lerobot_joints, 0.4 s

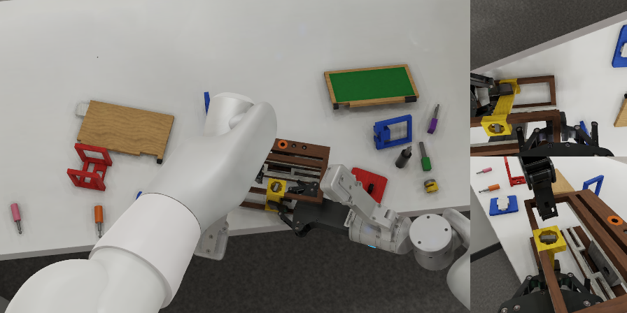R joints 38 23 -68 -48 43 -15 31, 537 -23 25, 47 81 -34, 86 -51 0, 11. L joints -81 -2 119 -31 44 -56 -22, 572 46 75, 15 -5 -99, 30 95 0, 9. Camera 193 89 1060, 38 -5 -92, -12 -99 0
{"right_j1.pos": 38.3, "right_j2.pos": 23.3, "right_j3.pos": -68.3, "right_j4.pos": -47.8, "right_j5.pos": 43.4, "right_j6.pos": -15.4, "right_j7.pos": 30.5, "right_grip.pos": 15, "left_j1.pos": -81.4, "left_j2.pos": -2.5, "left_j3.pos": 119.4, "left_j4.pos": -30.6, "left_j5.pos": 44.2, "left_j6.pos": -56.3, "left_j7.pos": -22.3, "left_grip.pos": 13}

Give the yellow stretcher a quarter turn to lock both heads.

{"right_j1.pos": 43.4, "right_j2.pos": 17.1, "right_j3.pos": -69.0, "right_j4.pos": -32.3, "right_j5.pos": 44.1, "right_j6.pos": -21.4, "right_j7.pos": 44.6, "right_grip.pos": 0, "left_j1.pos": -81.1, "left_j2.pos": -5.1, "left_j3.pos": 123.0, "left_j4.pos": -25.6, "left_j5.pos": 53.6, "left_j6.pos": -58.6, "left_j7.pos": -9.2, "left_grip.pos": 0}
